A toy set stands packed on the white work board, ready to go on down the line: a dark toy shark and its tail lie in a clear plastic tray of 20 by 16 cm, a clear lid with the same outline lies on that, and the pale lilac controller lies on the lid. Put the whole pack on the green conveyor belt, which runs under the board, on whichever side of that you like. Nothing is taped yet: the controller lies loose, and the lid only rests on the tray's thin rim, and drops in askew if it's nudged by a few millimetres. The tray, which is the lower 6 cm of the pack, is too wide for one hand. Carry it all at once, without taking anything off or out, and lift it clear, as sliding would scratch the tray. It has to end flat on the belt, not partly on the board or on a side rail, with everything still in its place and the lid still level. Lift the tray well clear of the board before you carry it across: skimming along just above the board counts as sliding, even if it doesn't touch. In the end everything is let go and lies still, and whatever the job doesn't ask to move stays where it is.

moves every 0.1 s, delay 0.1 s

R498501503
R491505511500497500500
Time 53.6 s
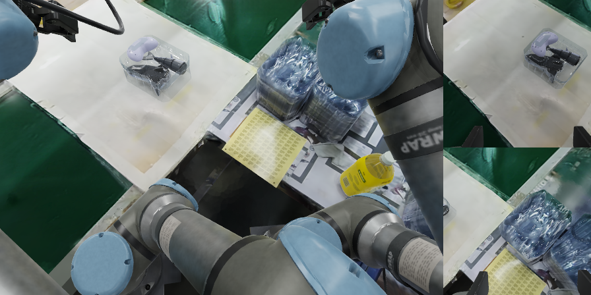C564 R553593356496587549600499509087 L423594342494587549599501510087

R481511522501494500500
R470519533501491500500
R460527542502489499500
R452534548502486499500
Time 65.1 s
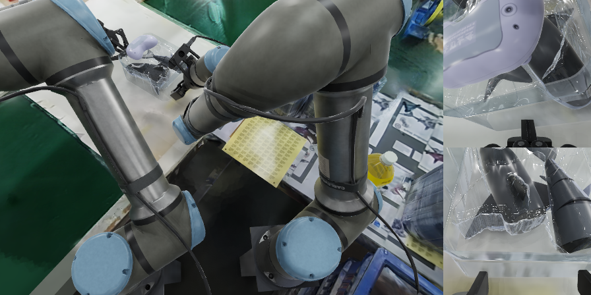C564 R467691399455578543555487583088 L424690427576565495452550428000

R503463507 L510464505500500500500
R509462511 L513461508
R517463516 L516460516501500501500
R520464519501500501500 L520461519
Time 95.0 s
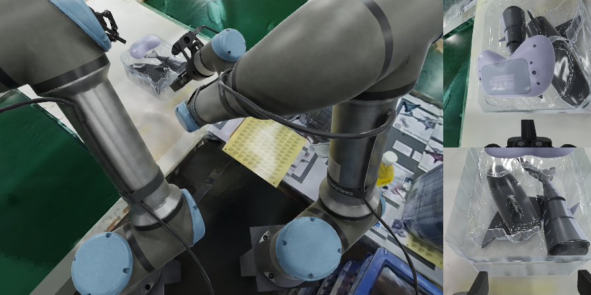C564 R469683397451579536559500580087 L420673427567573515453557433000

R502507498 L499515505497503498500
R501509498 L500515504496503498500
R501509499 L501516503496503498500
R501510498 L501518504495503497500
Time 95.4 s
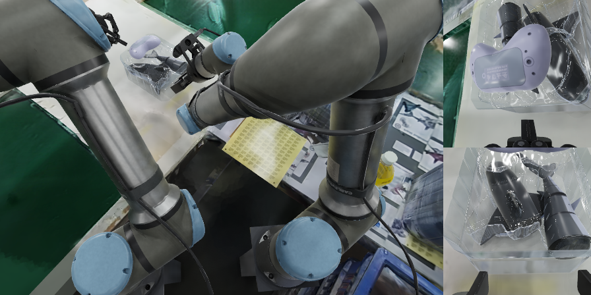C564 R469685397451579537559500580087 L419677429569572510452556432000

R501510499 L502518504495503497500
R501510498500500501500 L503518504495504497500
R500510499 L503517502496503498500
R501507499 L502513502497503498500
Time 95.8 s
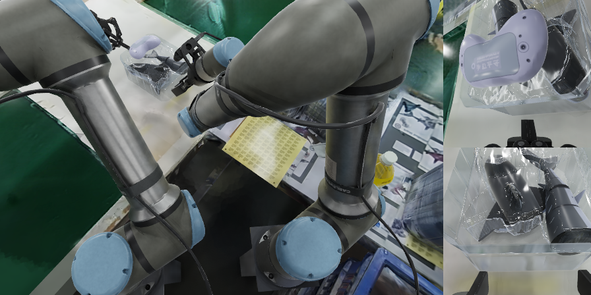C564 R469687397451579537559500580087 L420682430571570504451554431000

R500507500 L502511501497502498500
R500506499 L502511502497502498500
R500507499 L502513501497502498500
R500506499 L502512501497502498500
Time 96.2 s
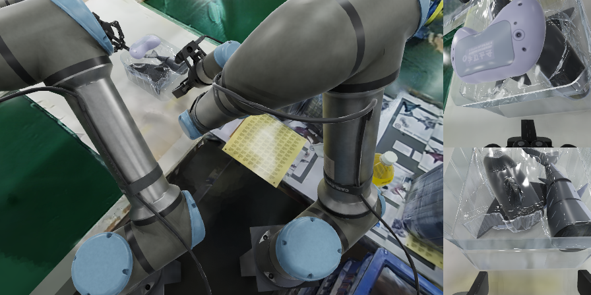C564 R469690397450578537559500580087 L421686431573568499451552431000

R500506499 L502510501497502499500
R500505500 L502509500498502499500
R500505500 L502509500498501499500
R499505500 L502509500498501498500
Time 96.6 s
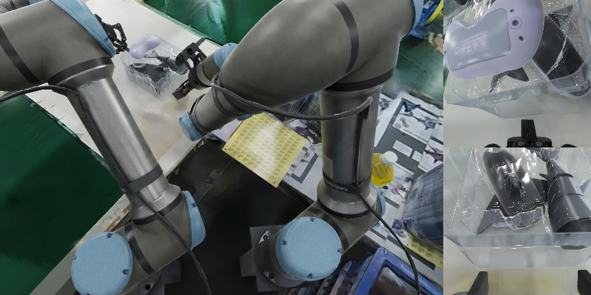C564 R469692396450579537559500580087 L422689431574567495450551430000

R499504500 L502508501
R499503500 L502507500498501499500
R499502500 L502507500
R499502500 L502506500498502499500
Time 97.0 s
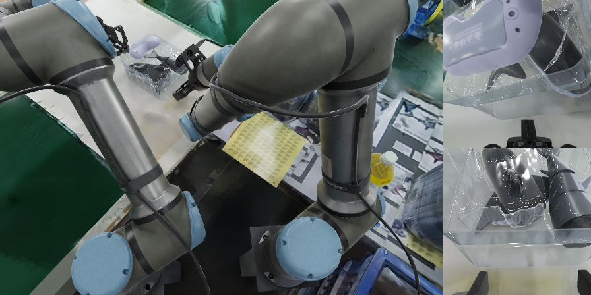C564 R469693396450579536559500580087 L423691431575565494450551430000

R498502501 L502505499
R497502502 L502504498
R497501502 L502504497
R497501502 L502502498
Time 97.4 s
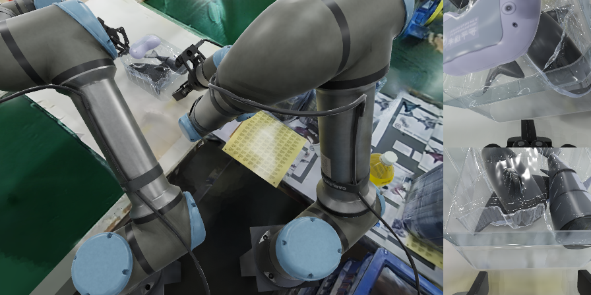C564 R469694397450579536559500580087 L424693431576565492450550430000

R497501501 L502500499
R497501501 L502500499
R498501501 L502500499
R498501501 L502501498
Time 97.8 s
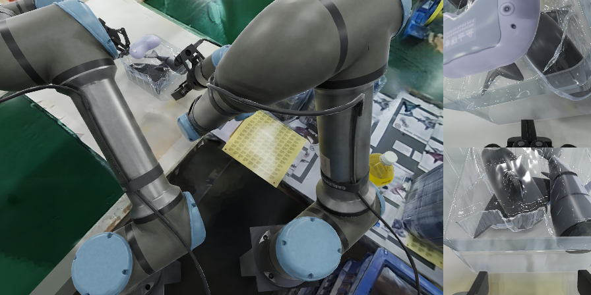C564 R468694397450578537559500580087 L424693431576565491449550430000

R498501501 L502500499
R497501501 L502500498
R497501502 L502499499
R497501501 L502500498
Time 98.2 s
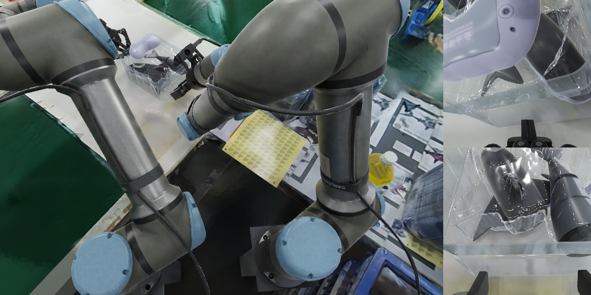C564 R467694398450578537559500580087 L425693430576565491449550430000

R498500501 L502500499
L502500499
hold
hold
